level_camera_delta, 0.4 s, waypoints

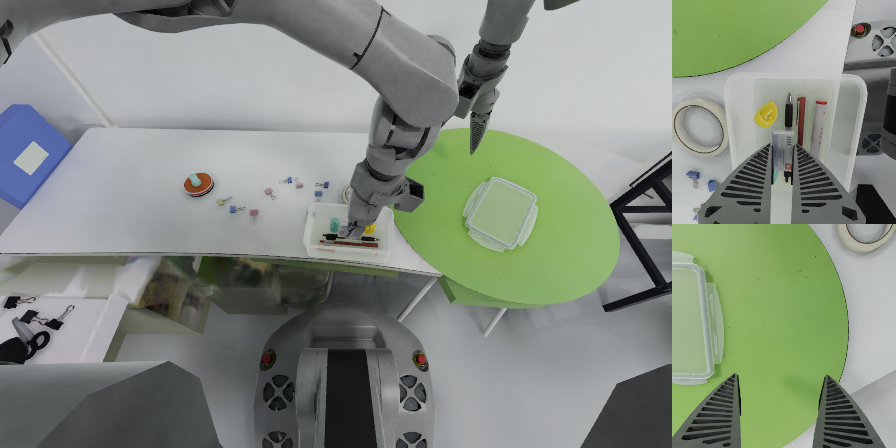R 318 498 589, 6 99 8, -80 0 60, 107. L 40 566 348, -17 98 10, -9 9 -99, 25. Base. Head 0 57. Camera 607, 0 84 54, 100 0 0

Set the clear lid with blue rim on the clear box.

R500500500500500500501 L500500500500500500514 B500500500
